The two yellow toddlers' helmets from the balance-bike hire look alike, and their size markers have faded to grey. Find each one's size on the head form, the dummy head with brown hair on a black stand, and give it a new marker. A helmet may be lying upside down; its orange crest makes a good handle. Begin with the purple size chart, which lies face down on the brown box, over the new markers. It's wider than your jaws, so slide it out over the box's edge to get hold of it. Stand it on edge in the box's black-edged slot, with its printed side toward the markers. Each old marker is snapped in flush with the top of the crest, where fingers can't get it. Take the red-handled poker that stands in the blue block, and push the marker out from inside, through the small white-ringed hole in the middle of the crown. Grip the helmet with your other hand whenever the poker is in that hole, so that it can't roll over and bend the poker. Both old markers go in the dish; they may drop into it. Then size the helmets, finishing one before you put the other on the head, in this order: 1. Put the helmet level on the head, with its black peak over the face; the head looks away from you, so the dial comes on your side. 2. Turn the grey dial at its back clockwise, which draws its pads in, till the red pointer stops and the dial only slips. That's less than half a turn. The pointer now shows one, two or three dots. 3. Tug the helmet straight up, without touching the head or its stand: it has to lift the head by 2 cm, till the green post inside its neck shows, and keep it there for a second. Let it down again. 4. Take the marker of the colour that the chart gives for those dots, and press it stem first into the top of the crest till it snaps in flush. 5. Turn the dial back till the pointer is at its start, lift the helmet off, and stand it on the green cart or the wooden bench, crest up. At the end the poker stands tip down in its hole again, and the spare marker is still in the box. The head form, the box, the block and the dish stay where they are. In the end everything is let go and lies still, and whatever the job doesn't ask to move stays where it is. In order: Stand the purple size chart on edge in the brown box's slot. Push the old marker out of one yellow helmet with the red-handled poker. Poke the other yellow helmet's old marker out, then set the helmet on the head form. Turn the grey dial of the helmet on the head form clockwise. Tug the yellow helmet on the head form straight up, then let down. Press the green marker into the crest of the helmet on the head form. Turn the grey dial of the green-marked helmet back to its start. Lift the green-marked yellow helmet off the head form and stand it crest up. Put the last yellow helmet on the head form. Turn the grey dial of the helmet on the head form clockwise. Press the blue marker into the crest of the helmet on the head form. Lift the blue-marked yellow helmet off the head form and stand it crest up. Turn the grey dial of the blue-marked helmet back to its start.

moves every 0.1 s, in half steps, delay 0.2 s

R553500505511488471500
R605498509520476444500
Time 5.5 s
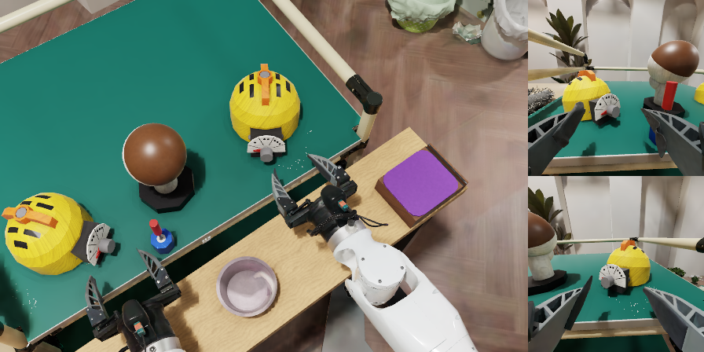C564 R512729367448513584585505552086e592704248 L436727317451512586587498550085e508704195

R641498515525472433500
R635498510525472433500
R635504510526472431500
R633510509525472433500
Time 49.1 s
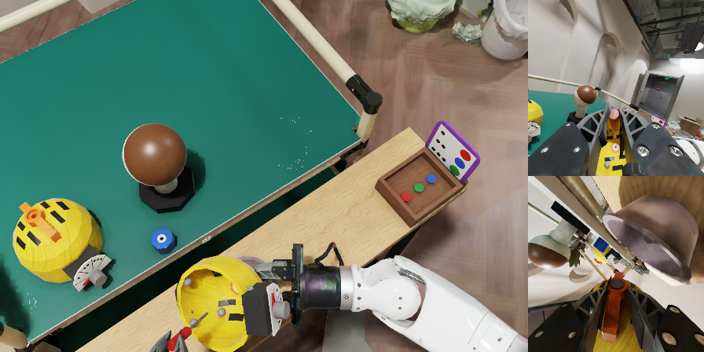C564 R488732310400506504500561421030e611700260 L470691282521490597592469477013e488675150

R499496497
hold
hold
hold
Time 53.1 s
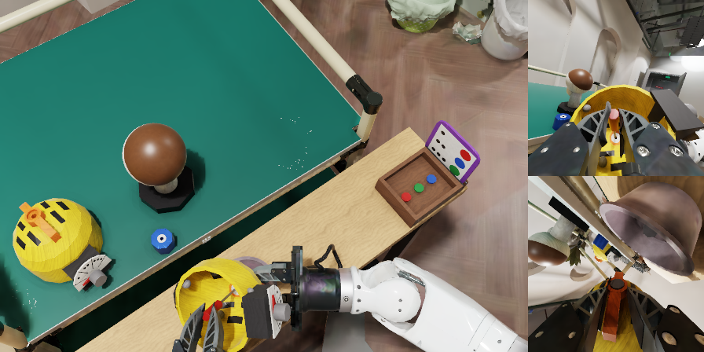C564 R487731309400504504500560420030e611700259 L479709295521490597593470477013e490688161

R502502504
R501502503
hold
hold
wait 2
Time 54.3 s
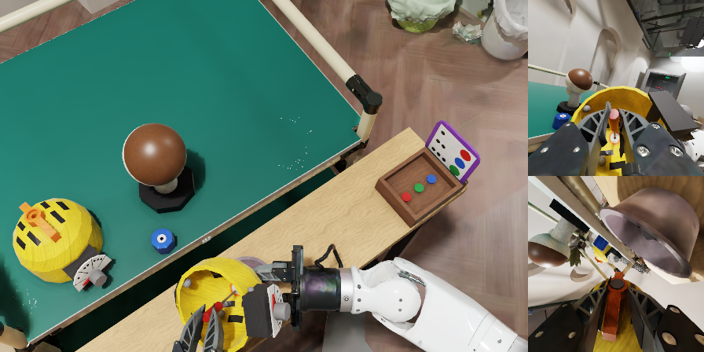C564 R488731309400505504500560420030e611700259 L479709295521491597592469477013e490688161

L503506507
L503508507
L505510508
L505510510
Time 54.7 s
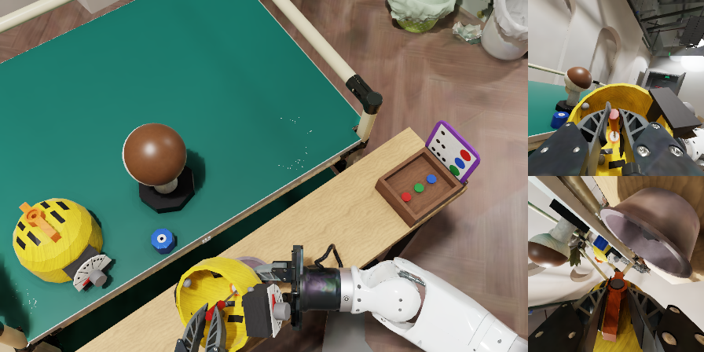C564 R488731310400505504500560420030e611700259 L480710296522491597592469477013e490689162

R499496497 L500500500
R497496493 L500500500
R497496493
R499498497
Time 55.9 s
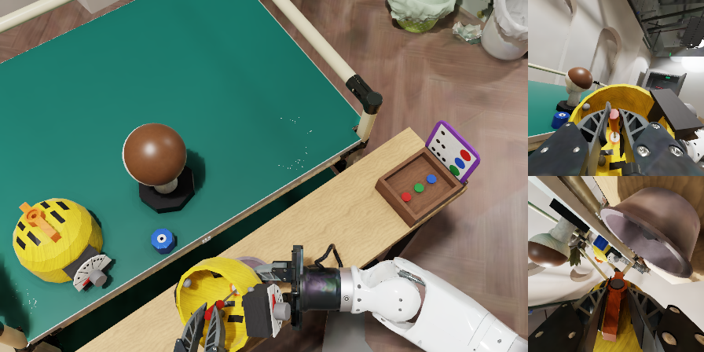C564 R488731309400505504500560420030e611700259 L480710296521491597592468477013e490689162

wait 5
L502500501
L501500503499500502490
L501502503
L501502503
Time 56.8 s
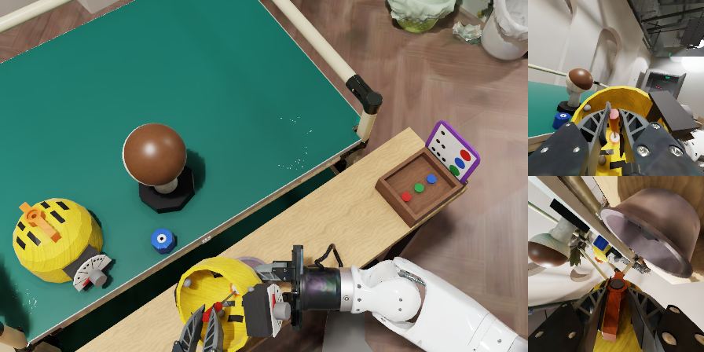C564 R488731309400505504500560420030e611700259 L479709295521491597592469477013e490688161

L504504505
L503508507
L503510507
L503508507
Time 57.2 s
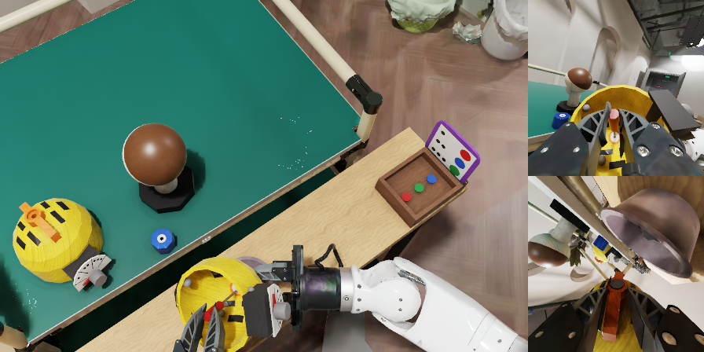C564 R488731309400505504500560420030e611700259 L480709295522491597592469477013e490688161

L505508508
L505510510
R498498496 L505510508
R497496493 L500500500
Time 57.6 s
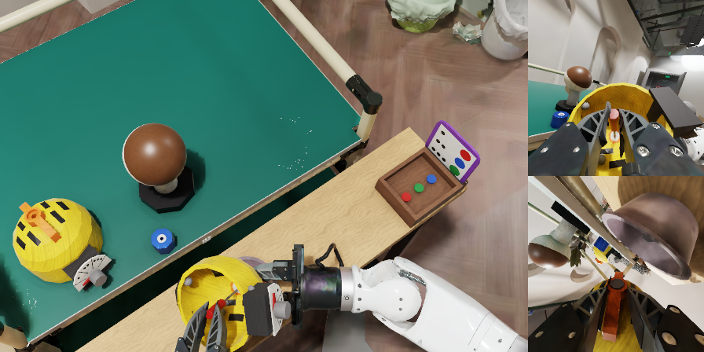C564 R488732310400505505499560420030e611700259 L480711297522491597592469477013e490689163

R495494492 L500500500
R495494492
R497496498
hold
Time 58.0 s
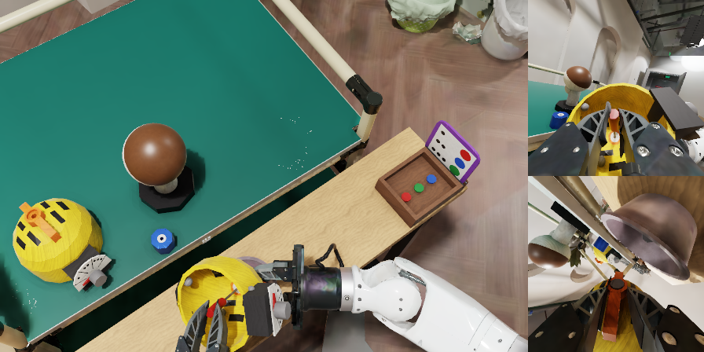C564 R488731310400505504500560420030e611700259 L481711297521491597592469477013e490690163

hold
L498496496
L495492492
L492488490
L491488488
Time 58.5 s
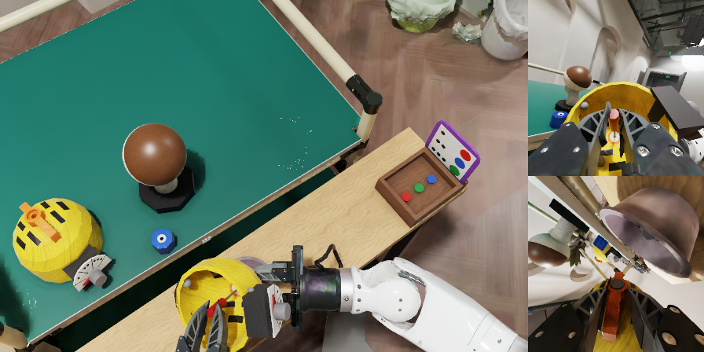C564 R488731309400505504500560420030e611700259 L480711297521491597592469477013e490689163

L495492492
L499498497
hold
hold
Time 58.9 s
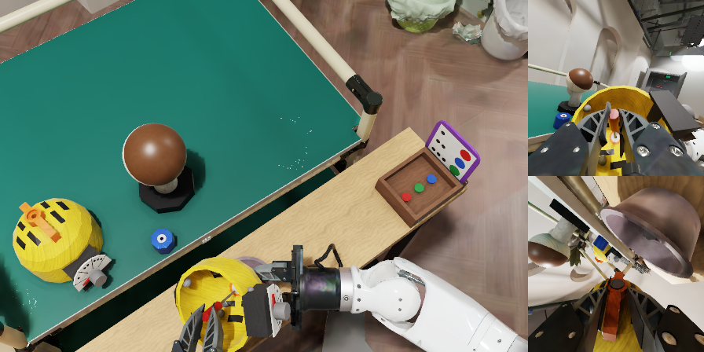C564 R488731309400505504500560420030e611701259 L479709295521491597592469477013e490688161

L501498498503500499490
hold
L499502502
L501502503
L504504505
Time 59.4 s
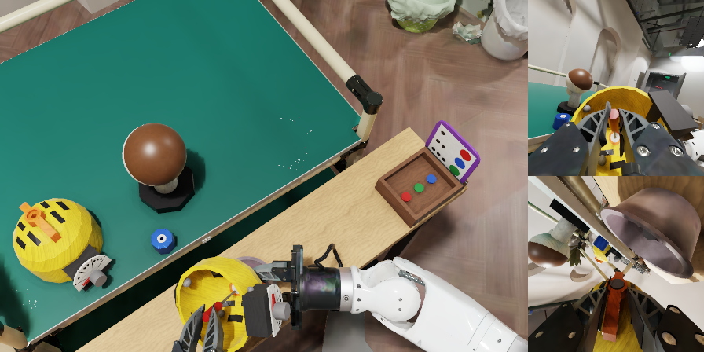C564 R488731309400505504500560420030e611701259 L479709295521490597592469477013e490688161

L504506505
L503506507
L503506507
L505508508
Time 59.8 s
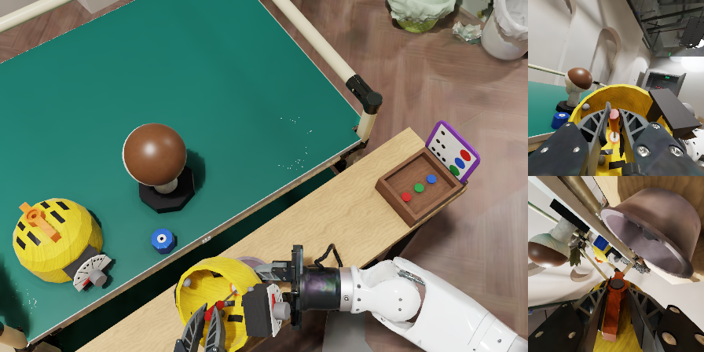C564 R488731309400505504500560420030e611701259 L480710296521490597592469477013e490689162

L505512508
R499498497 L505510508
R499496497 L502506504
hold
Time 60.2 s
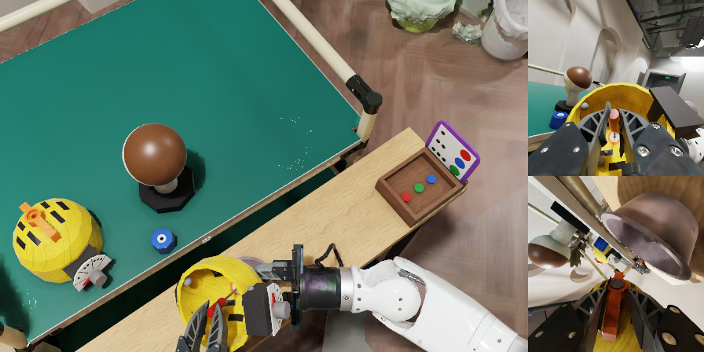C564 R488731309400505504500560420030e611701259 L481712297521490597592469477013e491690163

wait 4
L503504502
L504508505
L506508506
L506506506
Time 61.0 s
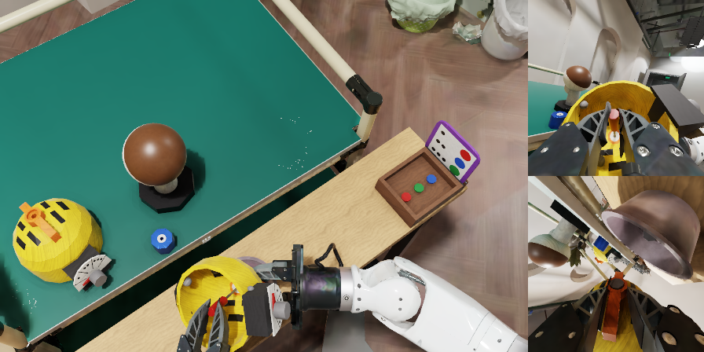C564 R488731310400505504500560420030e611701259 L481712298521490597592469477013e491691164

L502504504
hold
L495490492
L491480485
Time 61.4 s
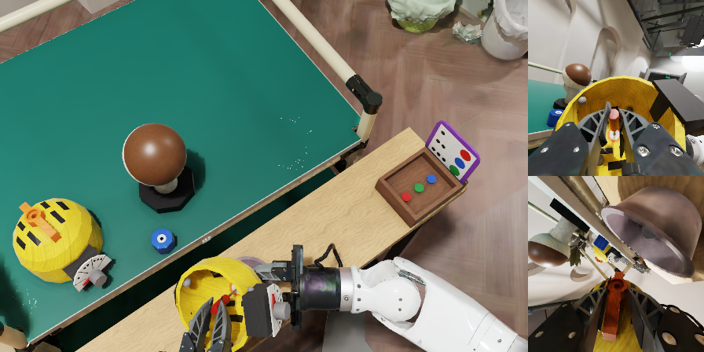C564 R488731309400505504500560420030e611700259 L482713299521490597592469477013e491691165

L486470477
L484466476
L478456467
L473446460
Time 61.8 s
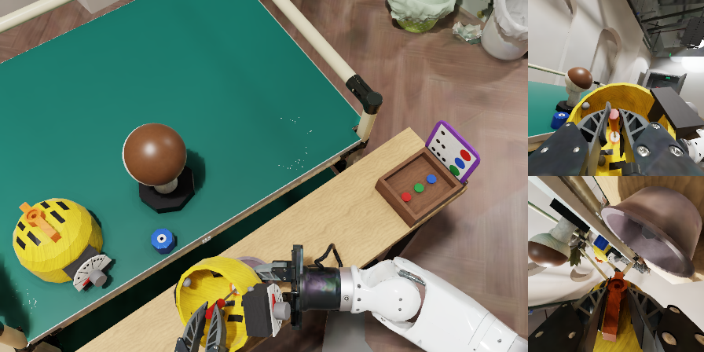C564 R488731309400505504500560420030e611700259 L480709296521490597592469477013e490688162

L468434449
L464428445
L466432448
L470438453
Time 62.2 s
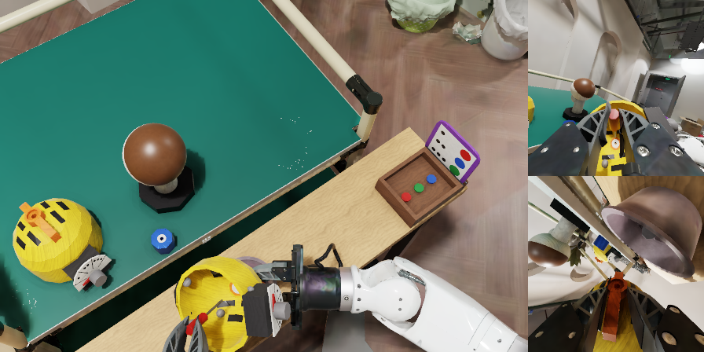C564 R488731309400505504500560420030e611700259 L473698287521490597592468477013e489681154

L481456467
L488472478
L496486491
L500494496
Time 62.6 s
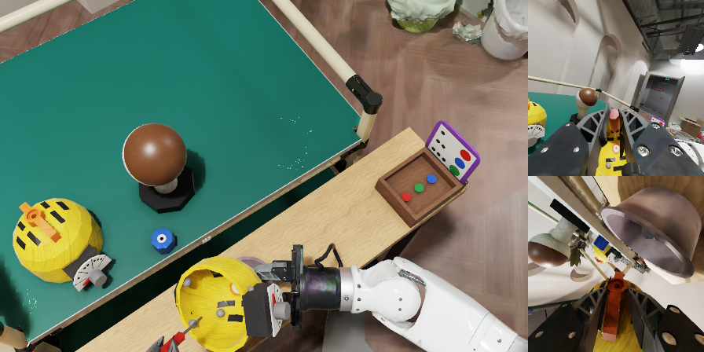C564 R488731309400505504500560420030e611700259 L468688279521490597592469477013e489672148

L503498499
L503496499
L503496499
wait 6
R511480528533500492490
R522460556567498487490
R526440572578498487490
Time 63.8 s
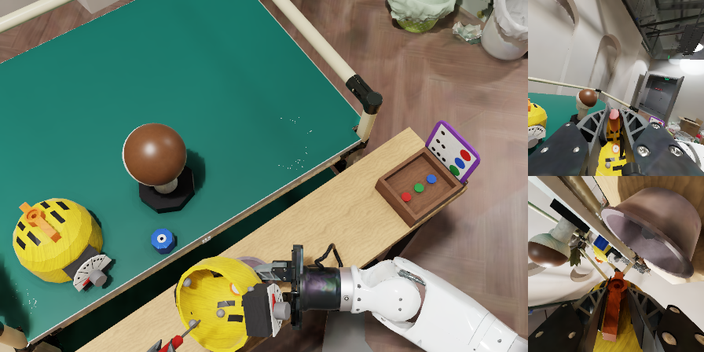C564 R488731310400506504501564423030e611700260 L468687278521490597592469477013e489671147

R524438571578498487490
R523438573580498488490 L487512551484492507490
R523438573580496488490 L476524600469486516490
R523440573577498486490 L476516622466488521490
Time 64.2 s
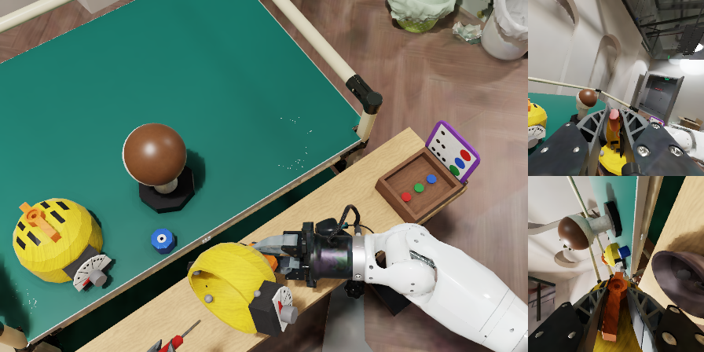C564 R494722323401514508511594468030e616698266 L467688280519493598593469479013e487672149

R522442575576500484490 L475516624466490521490
R520446578573504477490 L474514625466490521490
R518448582569506472490 L473514627465488523490
R513452586564512465490 L473510627466488524490
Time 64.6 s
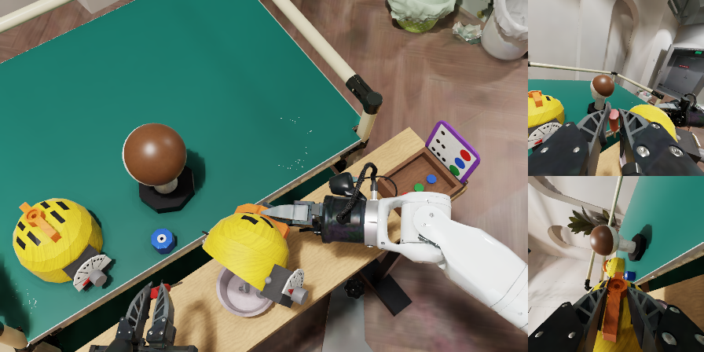C564 R499713338404521516524594522030e620694274 L461695303508523597597478497013e472683163

R513456590562518461490e492494540 L474508630467488522490
R506454589560522457490e476502542 L479514614472490518490
R504460592554528454490 L485518597480492513490
R501460583551526456490 L491534553489494507490
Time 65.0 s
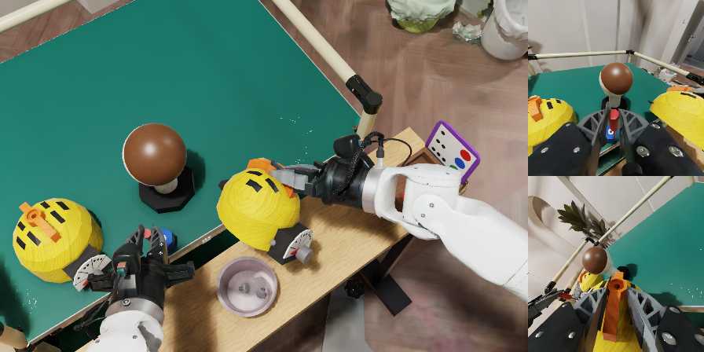C564 R503707356415536539552564556030e621692282 L455701326494548587599494510013e461694193

R498462576546524460490 L498542522e478486512
R495472551533516473490 L500532504e471482494
R493480534519510484490 L496514500
R499492516509506494490
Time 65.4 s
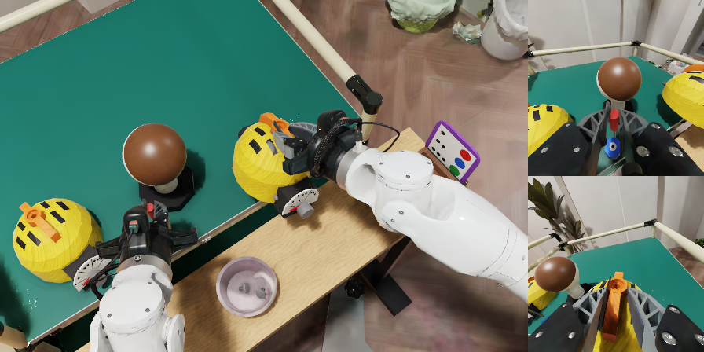C564 R505701372437542566577524559030e614692291 L453707336489554584599498514013e459695207

R499490509
R500494504
R501494503
R501494503
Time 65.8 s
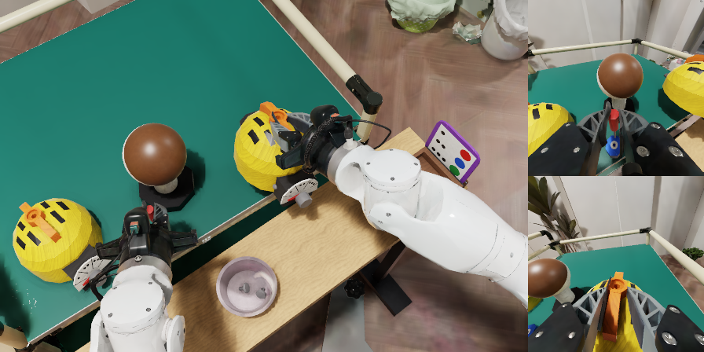C564 R504700375441541570580516558030e611693294 L453708336489554583599499514013e457694206

R499494502
R499494502
R499496502
R499496502
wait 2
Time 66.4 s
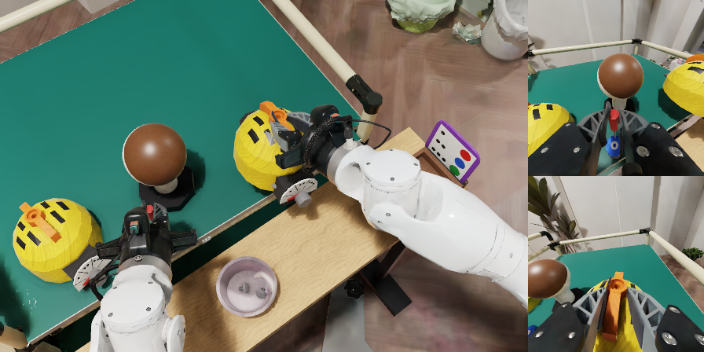C564 R504700375441541570580516558030e611693294 L453708336489554583599499514013e457694206

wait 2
L500504496
L501508491
L502510489497500501490
L502508489e480484487
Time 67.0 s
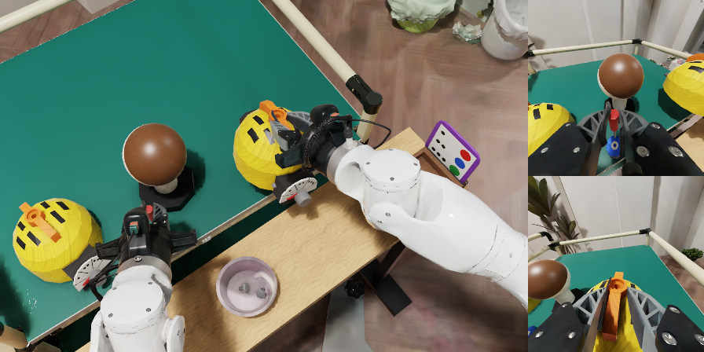C564 R504700375441540570580516557030e611693294 L453708336489554584599499514013e457694206

L502508489e476480485
L501506491
L503508495
L504510498
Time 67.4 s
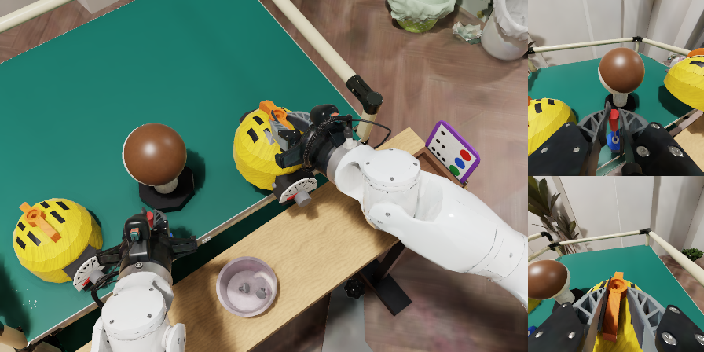C564 R504700375441540570580516557030e611693294 L453710334488555583599500514013e454692204

L501508498e489490495
L501504498e488490497
L498504499
L502508501
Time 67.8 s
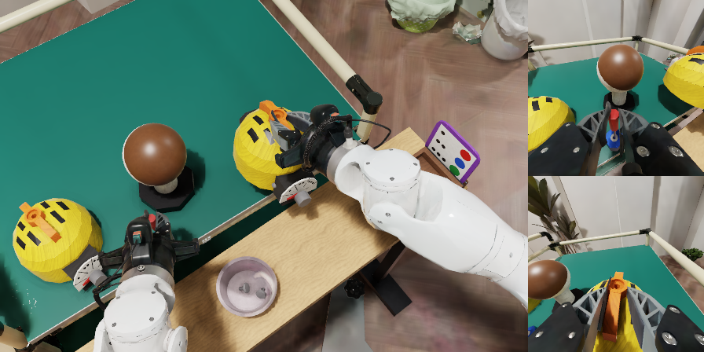C564 R504700375441540570580516557030e611693294 L453711333489555583599500514013e453691203

L500512500
L502512501
L503512499e488490497
L503512499e488488497
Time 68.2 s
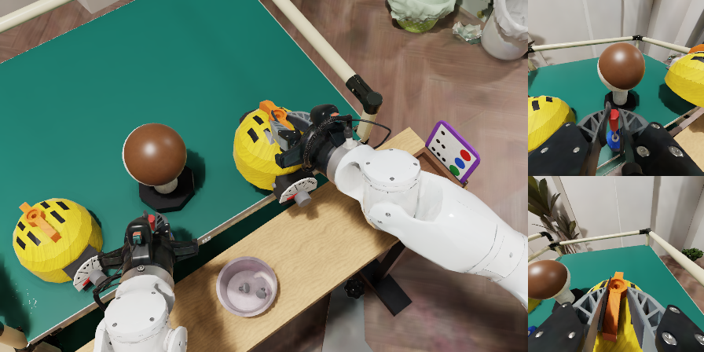C564 R504699375441540570580516557030e611693294 L453712334488554583599500514013e452690203

L498506499
hold
hold
hold
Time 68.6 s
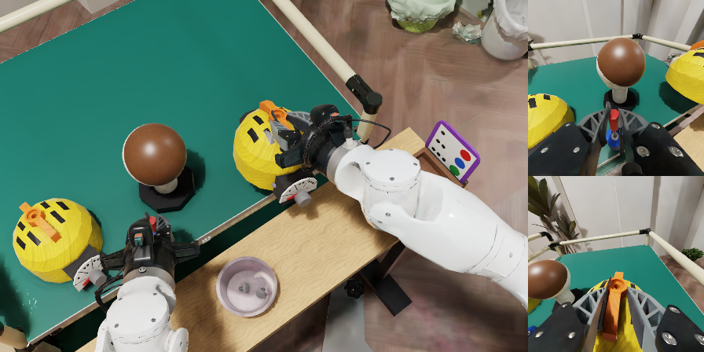C564 R504699375441540570580516557030e611692295 L453714333488555583599500514013e451689202

hold
R469458504507486497490 L500510500
R439416507512470496490 L500520500
R425388515517464499490 L501528498
R428392517517466499490 L501528498
R427398511515470498490 L501518498500500500520
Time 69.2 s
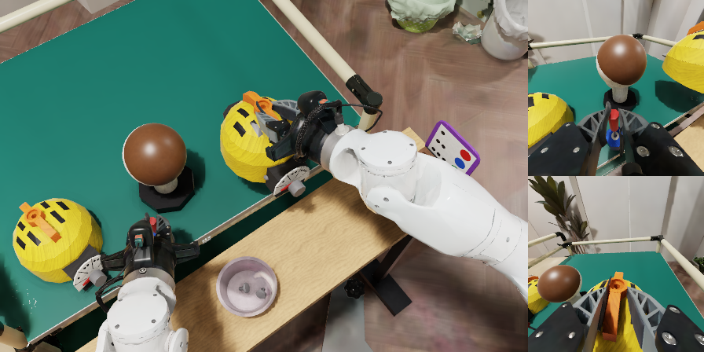C564 R496689376433538563571512569030e608689301 L453716334488554583599500514013e451689202

R428402510514472497490 L501508498500500500520
R422418497511476497490 L505484477500500500516
R421430487510480499490 L507464458
R417452467507486500490e442468537 L492442460507494504500
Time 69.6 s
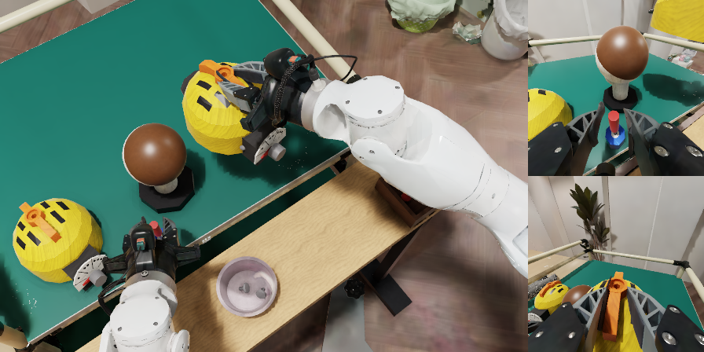C564 R481670377421534551555503584030e599681315 L453718333488554583599500514031e451689201

R415464462506492499490e438474528 L477432472513488506500
R415480452 L455418493526478507509
R418490447 L435404509534472509509
R434514455 L434410516534472509509
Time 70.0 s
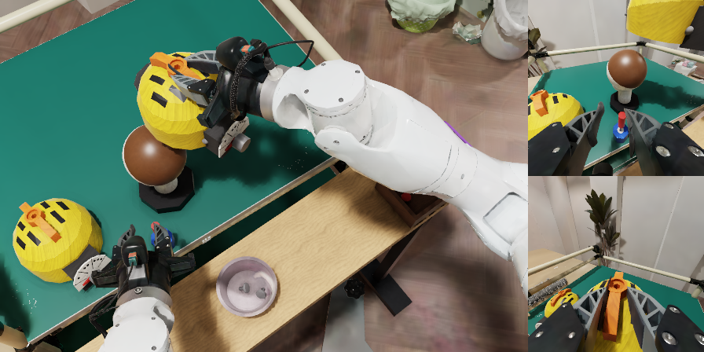C564 R464661370417532546548499588030e587676321 L450706327481547586598501521034e451687195

R448530466e469500500 L438414516534472509500
R472556485e498502499 L458442511522480506500
R486572492 L474464508514488504500
R500586500 L485482505506494501500
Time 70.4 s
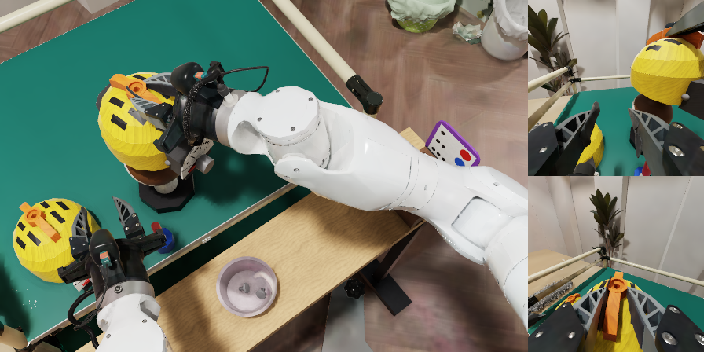C564 R451663362416531545547499588030e577678320 L437689329462525589592501540044e453690196

R503588499 L494496501
R503576502
R502568501
R503554502
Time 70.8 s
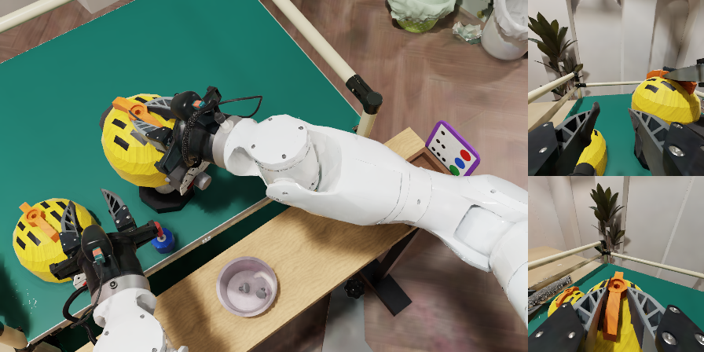C564 R450677361416531545547498588030e580680319 L434685330458521588590500543044e454690197

R504546500
R503536502
R503534502
R503522502
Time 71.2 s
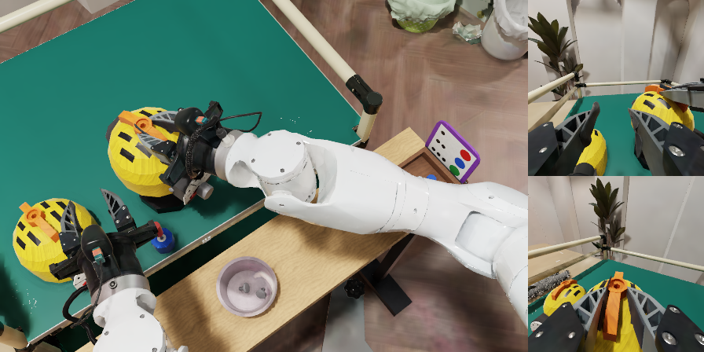C564 R450686361416531545547498588030e581682317 L434685330458521588590500543044e454690197

R503514502
R502506501
R502506501
R502506501
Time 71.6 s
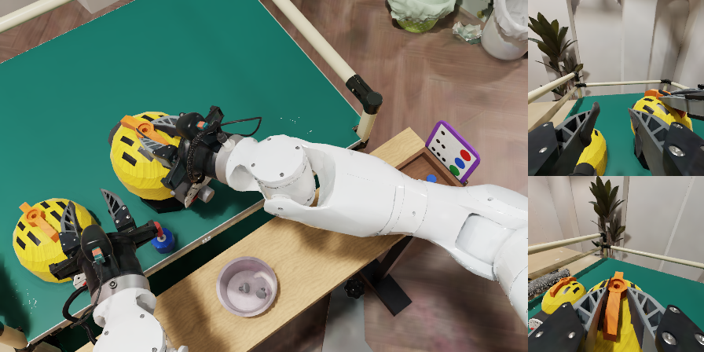C564 R450689362416532545547499588030e582683316 L434685330458521588590500543044e454691197

R502506501
R503504499
hold
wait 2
R500504500
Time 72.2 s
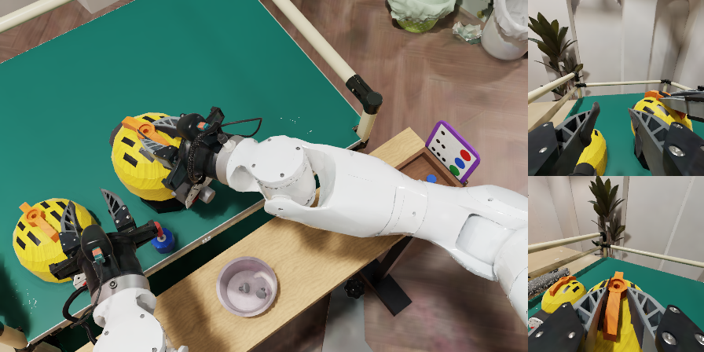C564 R450689362417532545547499588030e582683316 L434685330458521588590500543044e454691197

R500508500
R500512500
R500500500
hold
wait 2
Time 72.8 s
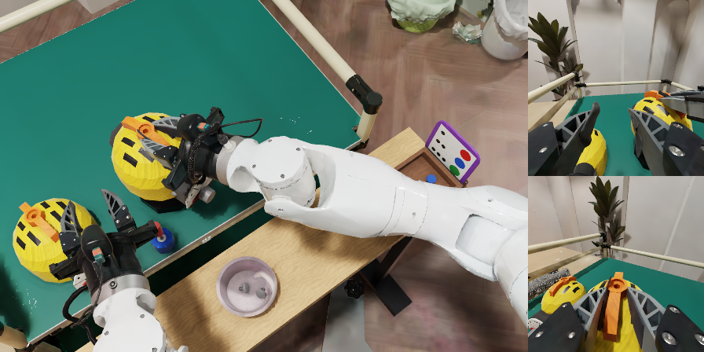C564 R450689362416531545547499588030e582683316 L434685330458521588590500543044e454691197

hold
R500502500502500501515
R500502500502500501515
R500502500500500500513
R500504500
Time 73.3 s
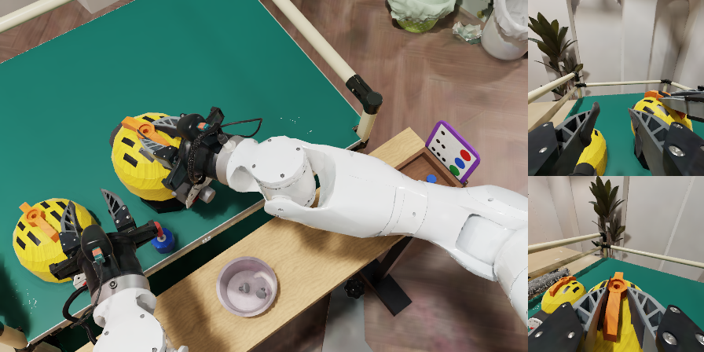C564 R450689362416531545547498588042e582683316 L434685330458521588590500543044e454691197

hold
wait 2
R531484484
R559466469
R576466453514502485500
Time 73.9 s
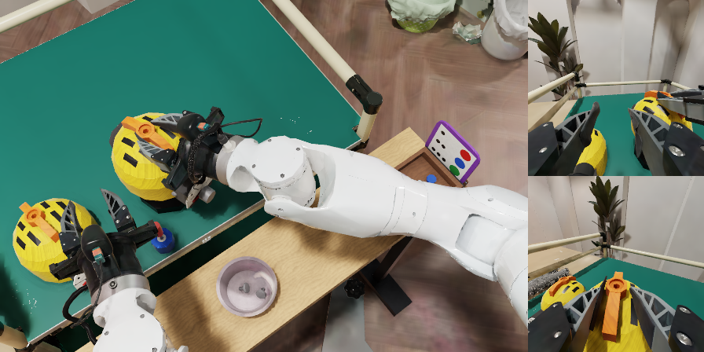C564 R451689361416532545547499588044e583683316 L434685330458521588590500543044e454691197

R574474442526502469500
R567496433545496465500
R564518438558490463500
R563554440563482466500 L532482532497490498500
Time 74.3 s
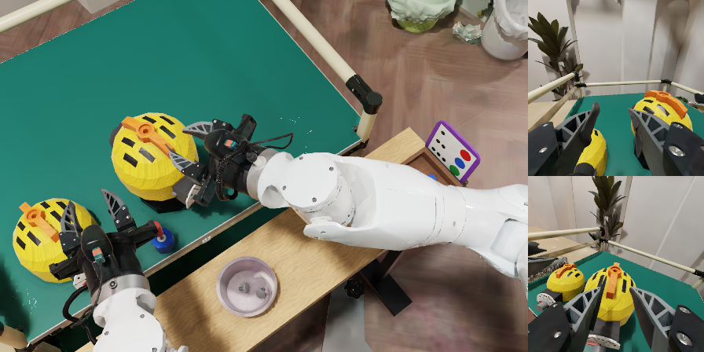C564 R467683352423535553546473585044e595680316 L434685330458521588590500543044e455692200

R559564447568476474500 L563464562493480496500
R554580454567478471500 L592458587497480493500
R545580457567480471500 L590474586495478492500
R527578472568484474500 L583502579495480492500
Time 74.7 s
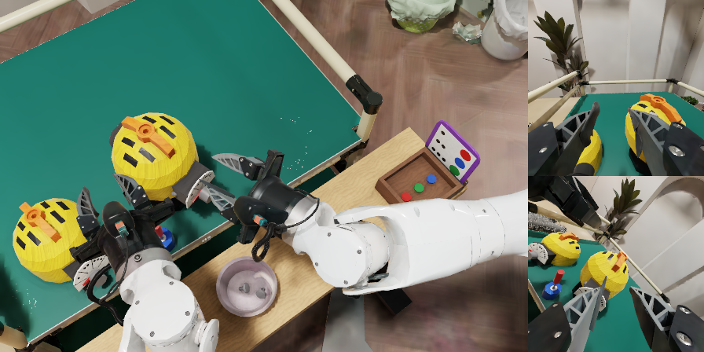C564 R478692343423525559529432567044e606674317 L441682337449525582585501553044e461696212

R516584489570488475500 L573514571494482494500
R504578498566492477500 L549520547495488497500
R498572503559494480500 L534510533498494499500
R493548503541496488500 L510506514
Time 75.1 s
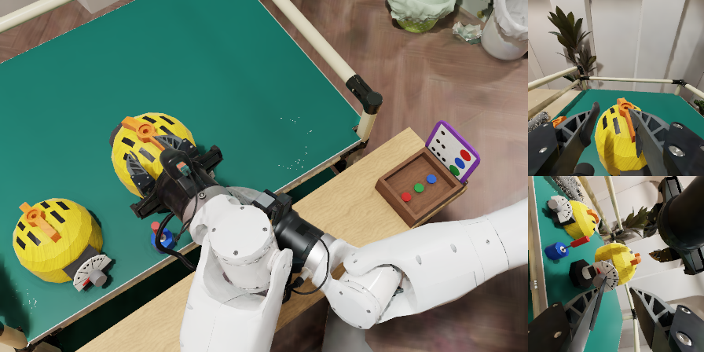C564 R483706339420508559509404526044e608673318 L456683351439531573576500565044e477698236

R497532505525498490500 L506500506e517502506
R496512502512500496500 Le513502501
R499504502e501508494
hold
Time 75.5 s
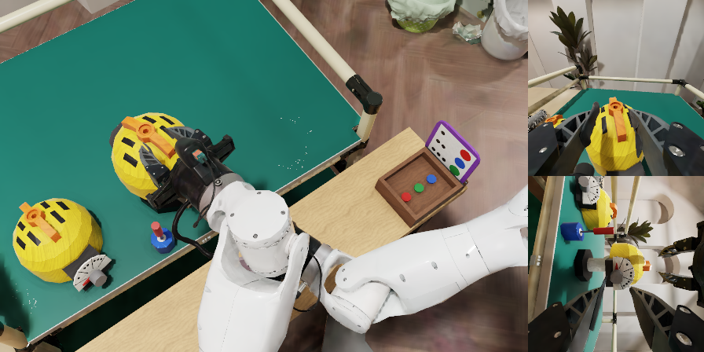C564 R482714339418500558500400500044e603676318 L458683354437531571575500566044e481697240

hold
hold
hold
L489512514498500499500
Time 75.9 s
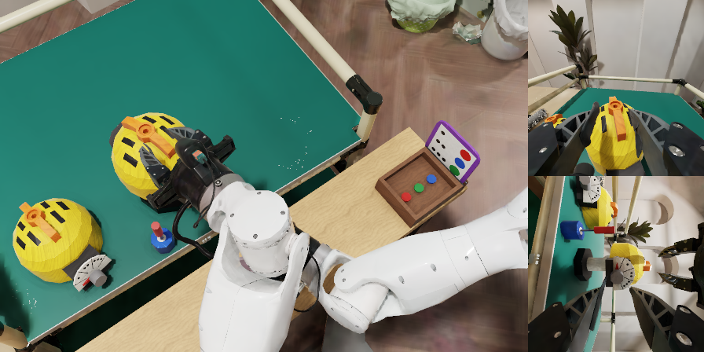C564 R482714339419499558500400499044e603677317 L458684354437531571575500566044e482697240

L478524529498502496500
R482500515 L471522532
R462500528500498500500 L472518527
R458494530 L474514524
R467494527 L475512522
